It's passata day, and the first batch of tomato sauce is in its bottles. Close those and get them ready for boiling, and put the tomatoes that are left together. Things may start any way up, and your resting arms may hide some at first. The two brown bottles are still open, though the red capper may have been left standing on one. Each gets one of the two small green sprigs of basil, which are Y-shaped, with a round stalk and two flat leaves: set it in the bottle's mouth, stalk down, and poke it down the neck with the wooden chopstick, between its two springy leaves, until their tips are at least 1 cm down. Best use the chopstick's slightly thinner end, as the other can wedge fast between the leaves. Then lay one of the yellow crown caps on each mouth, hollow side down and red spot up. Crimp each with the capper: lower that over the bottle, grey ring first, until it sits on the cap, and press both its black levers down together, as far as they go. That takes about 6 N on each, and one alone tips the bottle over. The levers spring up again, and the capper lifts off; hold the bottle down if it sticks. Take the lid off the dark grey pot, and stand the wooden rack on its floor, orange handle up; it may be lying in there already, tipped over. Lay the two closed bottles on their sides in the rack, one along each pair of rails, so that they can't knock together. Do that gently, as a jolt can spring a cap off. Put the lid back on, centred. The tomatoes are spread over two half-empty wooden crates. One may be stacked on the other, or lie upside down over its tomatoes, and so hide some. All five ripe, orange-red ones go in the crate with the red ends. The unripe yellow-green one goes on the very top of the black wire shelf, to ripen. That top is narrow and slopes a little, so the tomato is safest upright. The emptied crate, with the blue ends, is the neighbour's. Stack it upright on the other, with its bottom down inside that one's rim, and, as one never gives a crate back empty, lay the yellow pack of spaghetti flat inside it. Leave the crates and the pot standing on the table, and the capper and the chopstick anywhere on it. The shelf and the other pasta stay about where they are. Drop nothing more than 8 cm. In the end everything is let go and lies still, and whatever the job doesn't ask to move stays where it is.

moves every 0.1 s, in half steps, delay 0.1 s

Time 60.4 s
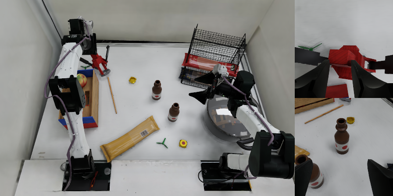C561 R550683364408505538539501592080 L425703430501575566600500499032

L433556470471486507500
L453526480484490506500
L466510489489494505500
L466514493491494506500
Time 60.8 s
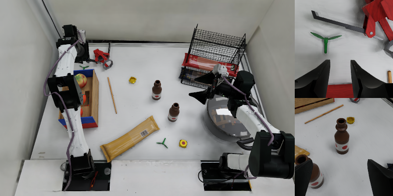C561 R550683364408505538539501592080 L415714427495584555600502507031

L467520494489494505500
L466526486488494504500
L470520484489494505500
L478512487492494504500
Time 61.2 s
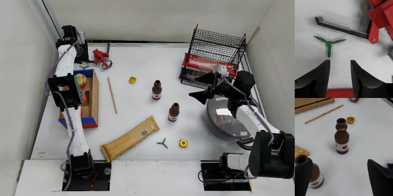C561 R550683364408505538539501592080 L412717429494584553600502507031

L482510490492496504500
L486516492493496503500
L487520494493496503500
L486516492495496504500
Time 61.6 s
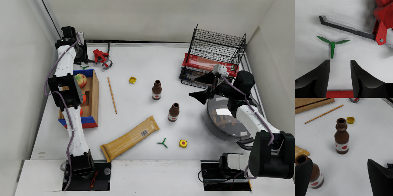C561 R550683364408505538539501592080 L411719429494585552600503508031

L486510492495496504500
L486508492495496504500
L488508489495496504500
L488508489495496504500
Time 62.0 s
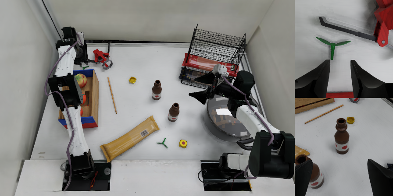C561 R550683364408505538539501592080 L411720429494585553600503508031

L488508489495496504500
L486506488493496503500
L488504489495496504500
L488504489495496504500
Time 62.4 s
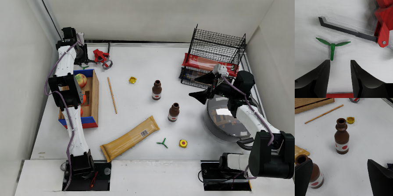C561 R550683364408505538539501592080 L411720429493585553600503508031

L490504490493496503500
L491504489493498503500
L491504489494498501500
L491502489
L492500490
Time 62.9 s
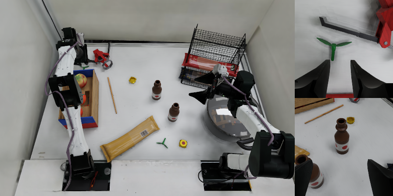C561 R550683364408505538539501592080 L410721429493585552600503508031

L491500489496498502500
L492500490495498504500
L492500490495498504500
L492500490496498502500
L492500490
L492500490
L492500490
L492500490
L492500490
L494498491
L496498492
L497496493
L497496493
L497502493
L496508495497502500500
L495514494496504502500
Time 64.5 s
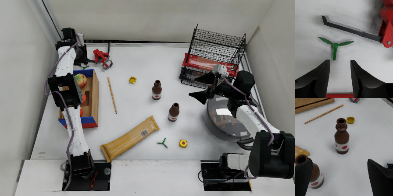C561 R550683364408505538539501592080 L410722428493585551600503509031

L492516497497506500500
L494518498497506500500
L493520500497506500500
L497526500498508499500
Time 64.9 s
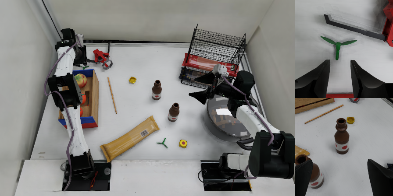C561 R550683364408505538539501592080 L408722428492586551600505507031

L500532500498508499500
L502534501497510498500
L500528503500510497500
L500524507500510497500
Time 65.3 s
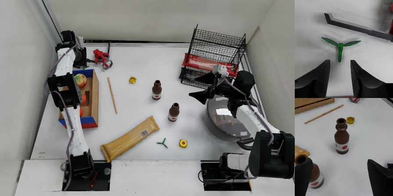C561 R550683364408505538539501592080 L407726427493586550600506504031

L501518506502508497500
L504520505500508497500
L504522505501508496500
L504522505501508496500
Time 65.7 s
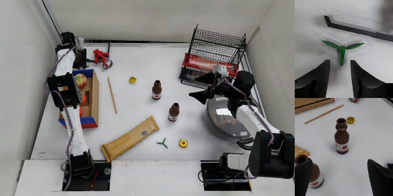C561 R550683364408505538539501592080 L407728428494586550600506501031

L504526505501508496500
L503528502498508496500
L504532501498506496500
L506532502498506496500
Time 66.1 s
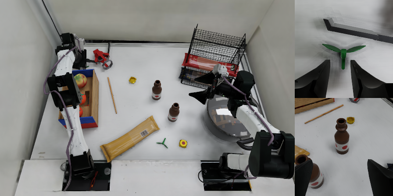C561 R550683364408505538539501592080 L406730428495586551600506499031

L506524502
L506522502
L506524502
L507522500
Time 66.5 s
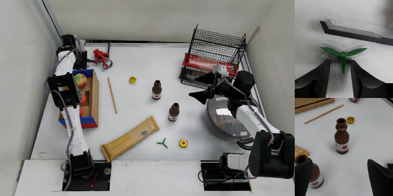C561 R550683364408505538539501592080 L406732429496586551600507497031

L500500500500500500500
L500500500
hold
hold
L501500498500500500469
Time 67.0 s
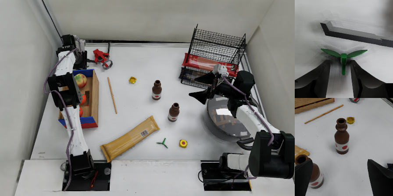C561 R550683364408505538539501592080 L406732429496586552600507497031

L501500498500500500469
L501500498500500500481
L501500498500500500494
L501500498500500500494
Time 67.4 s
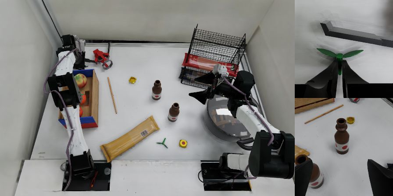C561 R550683364408505538539501592080 L406733429496586552600507497007

L501500498500500500494
L501492498
L501482498
L501460496
L501442496
L501432498
L502430501
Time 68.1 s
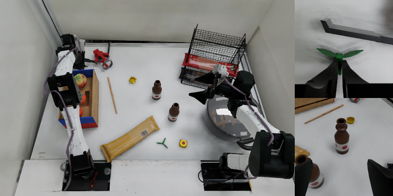C561 R550683364408505538539501592080 L406730429496586551600507497007

L501452498
L501476491
L503486492
L502486494
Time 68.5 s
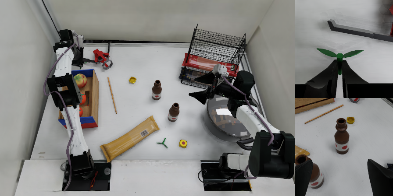C561 R550683364408505538539501592080 L406725429496585552600507497007

L501484498
L500484500
L500484500
L500484500
L500484500
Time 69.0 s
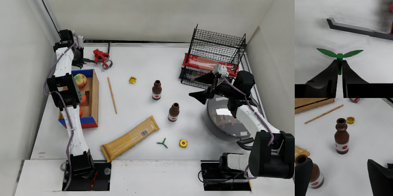C561 R550683364408505538539501592080 L406725429496586551600507497007

L500484503
L500484503
L500484503
L500488503
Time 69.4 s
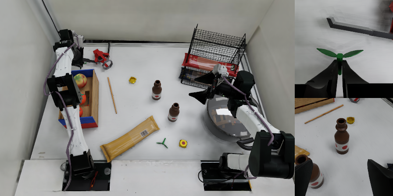C561 R550683364408505538539501592080 L406724428496586551600507497007

L500488503
L500488503
L500488503
L500488503
L500488503
L500488503
L500488503
L500488503
L500488503
L500488503
L502492501
L500498500
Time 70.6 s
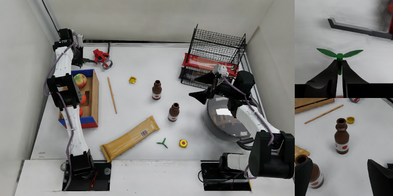C561 R550683364408505538539501592080 L406723429496585552600507497007

hold
hold
R492500497502504504500 L519486501503504500494
R487500494504508505500 L535472505508508499494
R479500488506516509500 L554450506516512499494
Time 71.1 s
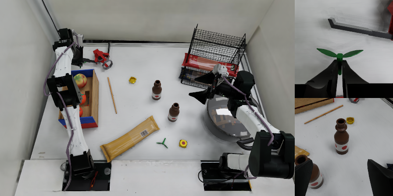C561 R549683364408504539539501592080 L406723429496585552600507497007

R470492484508520513500 L568426508524514497494
R467480484512522514500 L579398516533518499494
R468474490514526515500 L583378528541520497494
R471472492515528518500 L581378530542520495494
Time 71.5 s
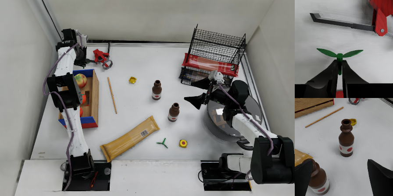C561 R544686360410500544544502590080 L413719427498584555600507493007

R473476493513532519500 L579390526541518494494
R486478500511526515500 L561424518529514496494
R492476504510524514500 L566432507529516493494
R497474508511524512500 L574432498532518493494
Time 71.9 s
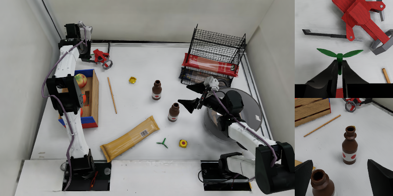C561 R539685357415494552552502585080 L422706430503575567599508487007

R494480501509520511500 L572436492530516492494
R496484499509514509500 L582428484537518489494
R504484505507510507500 L585430479542520485494
R505484506505508506500 L578444472538518485494
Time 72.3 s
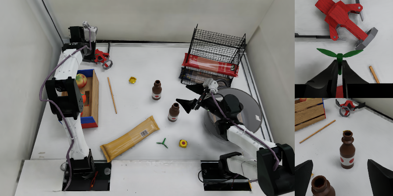C561 R537684357419490557557501582080 L430703425509569572598508481007

R505488503504506505500 L581446469539520483494
R503492502502506504500 L584444471540520481494
R504492501502504504500 L588450461538520480494
R503492500 L593446458541522480494
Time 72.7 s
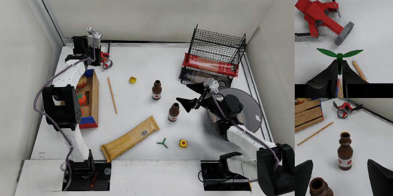C561 R537684357420489558559501581080 L439701417518560578596505474007

R503492500 L594444456542522478494
R503492500 L593446455542522478494
R503492500 L593444455542522478494
R503492500 L592446452542522478494
